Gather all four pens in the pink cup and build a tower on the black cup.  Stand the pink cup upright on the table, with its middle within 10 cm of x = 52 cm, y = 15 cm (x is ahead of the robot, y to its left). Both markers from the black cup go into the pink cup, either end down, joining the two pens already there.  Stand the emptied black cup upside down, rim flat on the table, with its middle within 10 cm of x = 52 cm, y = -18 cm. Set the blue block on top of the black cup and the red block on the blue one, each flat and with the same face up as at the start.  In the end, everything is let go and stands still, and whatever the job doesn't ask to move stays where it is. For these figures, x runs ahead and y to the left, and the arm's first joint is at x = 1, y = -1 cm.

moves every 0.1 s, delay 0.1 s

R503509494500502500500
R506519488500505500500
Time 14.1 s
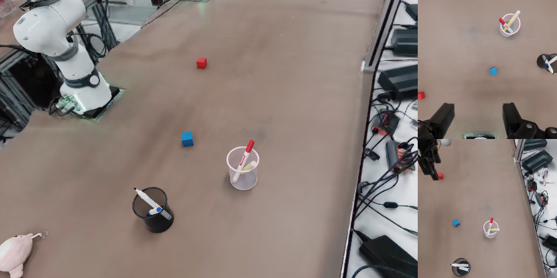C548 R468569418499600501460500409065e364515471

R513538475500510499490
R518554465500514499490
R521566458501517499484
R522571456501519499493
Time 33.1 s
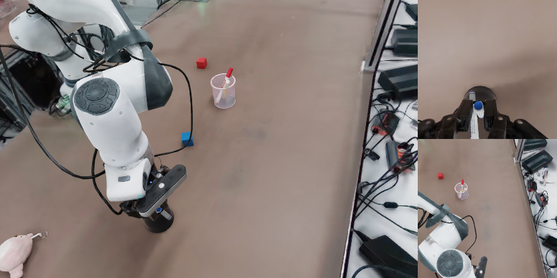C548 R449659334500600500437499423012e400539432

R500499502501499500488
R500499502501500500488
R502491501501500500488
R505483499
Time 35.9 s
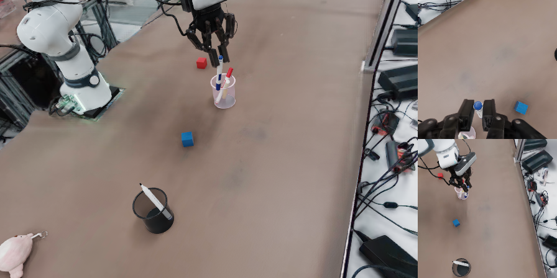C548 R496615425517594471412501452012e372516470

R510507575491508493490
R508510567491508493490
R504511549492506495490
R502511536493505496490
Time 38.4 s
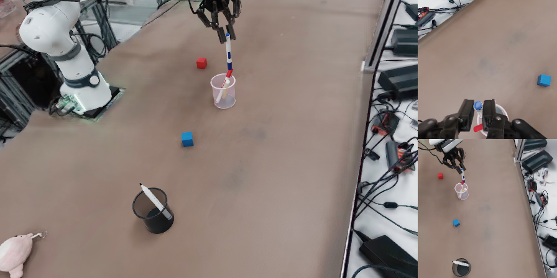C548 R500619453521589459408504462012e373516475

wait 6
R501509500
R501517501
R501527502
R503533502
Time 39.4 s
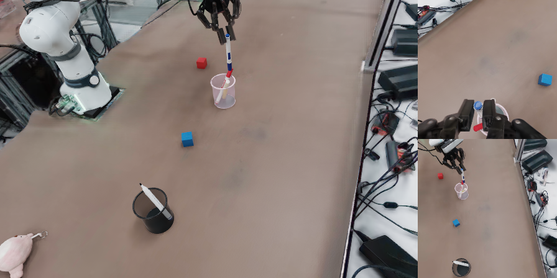C548 R500621453521589459408504461012e374516475

R504538503
R505540504
R505541504
R505541504
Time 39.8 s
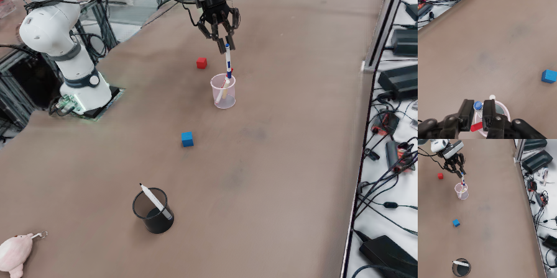C548 R499631455521589459408504461012e378517474

R505540504
R505539504
R505535504
R505530503
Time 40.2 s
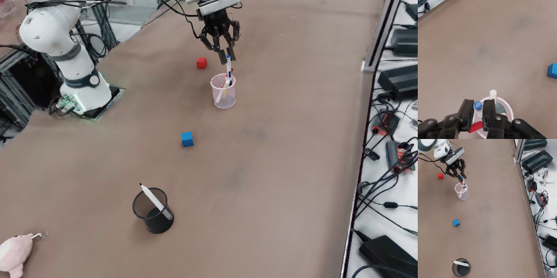C548 R499642456521589459408504461012e383518474

R505526503
R505524502
R505522502
R504521502
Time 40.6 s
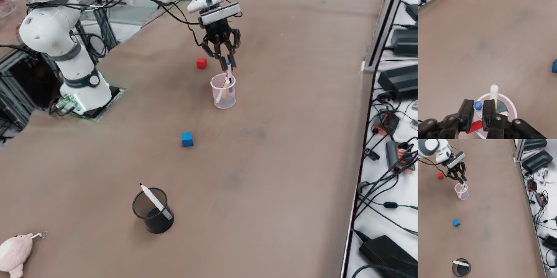C548 R499648457521589459408504461012e388520473

R504515501
R504511500
R504506499500501500514
R505504499500501500509
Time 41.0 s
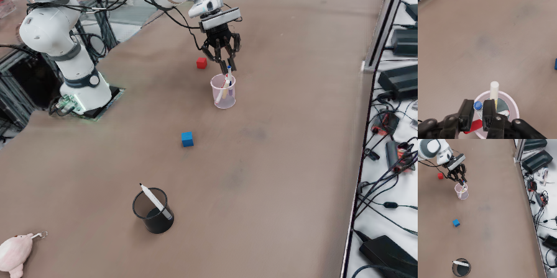C548 R499651458521589460408504461012e390520473

R505503499500501500509
R505503499
R503493501
R501483502
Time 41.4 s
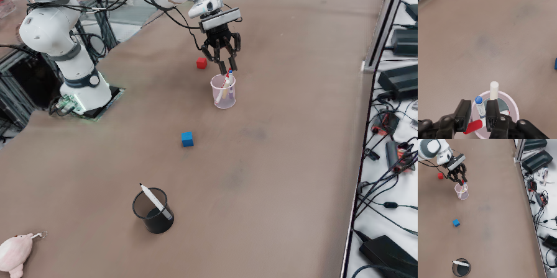C548 R499651458521589460408504461021e389520473

R500467503
R497453504
R487450492501499502500
R477452479502497504500
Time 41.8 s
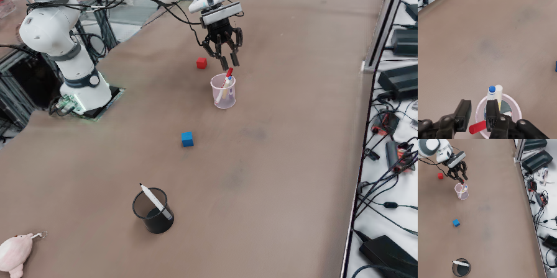C548 R501643457523589460408506461021e386519473

R464468458504494506500
R452485440506492508500
R444497430508491508500
R443502430509490507500
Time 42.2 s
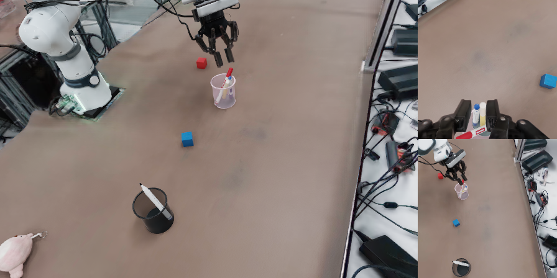C548 R493636441519591463410501456021e376516472

R445503433509489507505
R447501436509488506505
R450500438510488506506
R452500438510488505500
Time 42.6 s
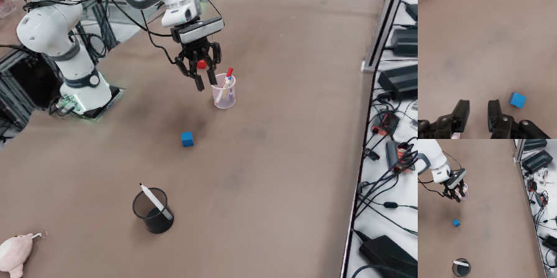C548 R478638418515595472416497447026e370516468

R454500438509488505500
R455500438509488505500
R457500438509489505500
R459500436510489506500
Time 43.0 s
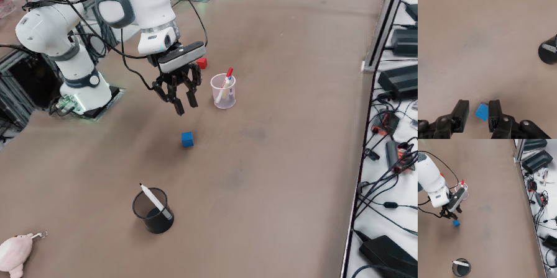C548 R464639396512597481422497437027e368516465

R462501434510489507500
R465503431510488507500
R467505430510488507500
R468507429510488507500
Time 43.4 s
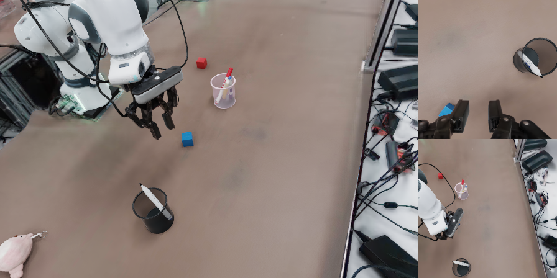C548 R450639375508599489429498429027e371517460

R472507434509489507500
R476506439509490506500
R484505452508491504500
R491504464507493503500
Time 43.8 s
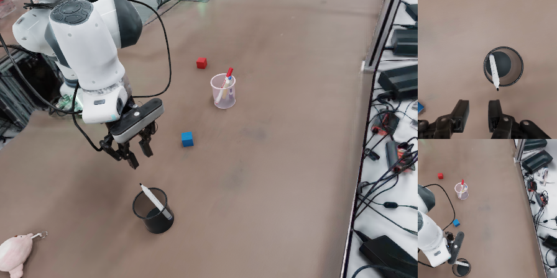C548 R438640356501600495436496423027e380520453

R499503480506495501500
R505501492505496499500
R509499500505497498500
R509498504505498497500
